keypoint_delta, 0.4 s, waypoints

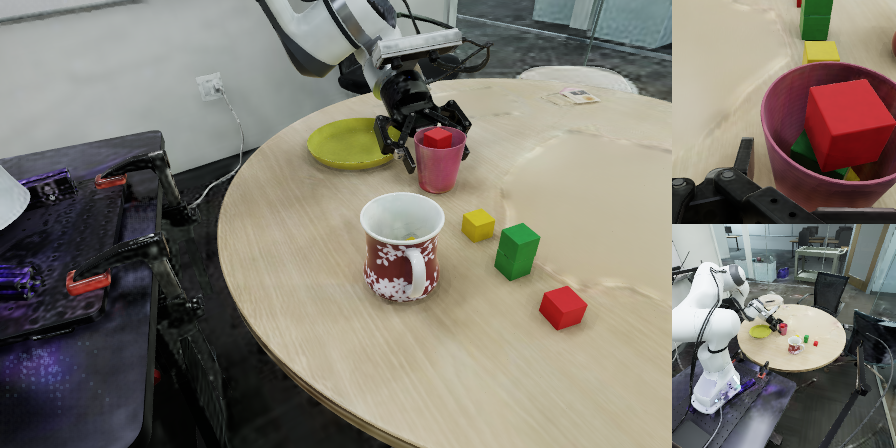R 131 332 564, 27 47 -84, -95 -1 -31, 87. Camera 375, -5 61 79, 100 9 0

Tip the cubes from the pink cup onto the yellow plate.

R499501501461500487537500512
